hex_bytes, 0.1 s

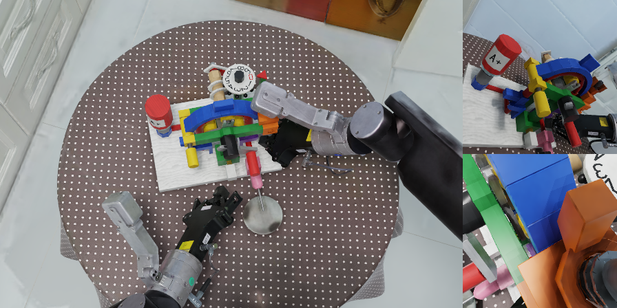R 61 1051 377, -62 75 23, 33 -1 94, 0. L -16 1000 270, 38 36 85, 73 -68 -4, 0. Camera 1075, 0 95 32, 100 0 0

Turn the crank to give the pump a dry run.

800800800800800800FFF8748237B373E825824FFF
